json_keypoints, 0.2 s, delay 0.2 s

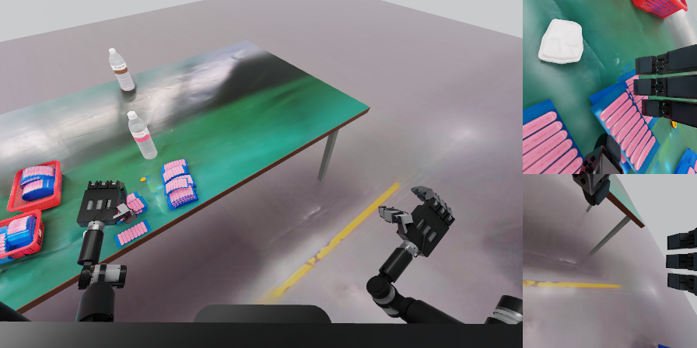R 528 -469 82, 62 21 -76, -21 97 10, 114, tips -112 -41 144, -161 -174 131, -137 -196 130, -110 -215 123. L 548 515 26, 8 10 -99, 65 75 13, 51, tips -111 60 135, -121 128 133, -89 137 134, -65 156 126. Base. Camera 42 0 823, 66 0 -75, 1 -100 0
{"right": {"points": [454.2, -493.6, 173.6, 542.2, -534.0, 76.0, 514.3, -403.5, 88.9], "thumb": [-111.8, -40.6, 144.1], "index": [-161.4, -173.8, 130.8], "middle": [-136.6, -196.0, 130.2], "ring": [-109.9, -215.0, 122.7]}, "left": {"points": [538.2, 502.8, 144.7, 571.1, 541.7, 30.4, 525.1, 488.4, 21.1], "thumb": [-111.4, 59.9, 135.0], "index": [-121.0, 127.8, 133.2], "middle": [-88.6, 137.4, 134.3], "ring": [-65.1, 156.1, 126.5]}, "base": [0.0, 0.0, 0.000]}

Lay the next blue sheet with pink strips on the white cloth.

{"right": {"points": [454.0, -493.5, 173.6, 542.0, -533.9, 76.1, 514.2, -403.5, 89.1], "thumb": [-111.7, -40.4, 144.2], "index": [-160.9, -173.2, 131.1], "middle": [-136.5, -195.9, 130.3]}, "left": {"points": [529.3, 507.5, 165.4, 562.2, 545.9, 51.1, 516.8, 493.5, 41.8], "thumb": [-111.4, 59.1, 135.5], "index": [-121.3, 128.1, 133.2], "middle": [-88.5, 137.3, 134.3]}}
